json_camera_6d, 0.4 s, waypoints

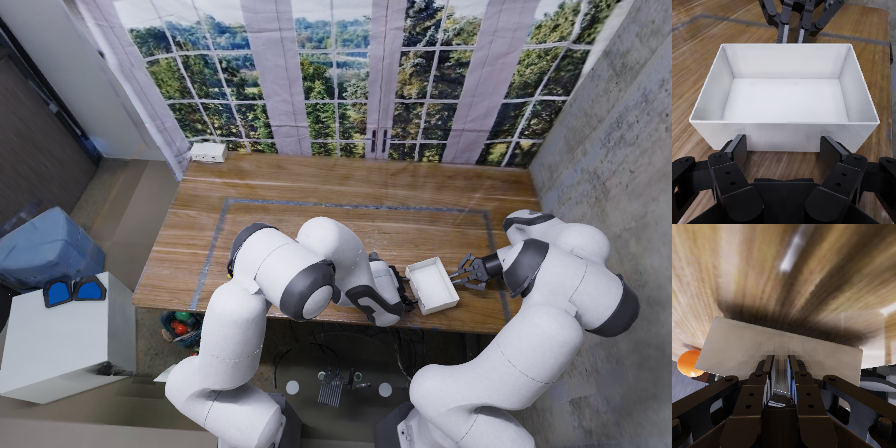R 399 183 1201, -82 38 43, 26 91 -31, 13. L 248 222 1193, 77 11 63, 30 80 -52, 67. Camera 1156, 1 -55 -83
{"right": {"position": [0.399, 0.183, 1.201], "rotation": [0.511, 0.140, 0.848, 0.265, 0.913, -0.310], "gripper": 0.013}, "left": {"position": [0.248, 0.222, 1.193], "rotation": [0.561, -0.587, -0.584, 0.302, 0.802, -0.515], "gripper": 0.067}}

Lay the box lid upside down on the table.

{"right": {"position": [0.400, 0.191, 1.211], "rotation": [0.476, 0.186, 0.859, 0.274, 0.897, -0.346], "gripper": 0.013}, "left": {"position": [0.261, 0.223, 1.195], "rotation": [0.541, -0.597, -0.592, 0.294, 0.794, -0.532], "gripper": 0.067}}
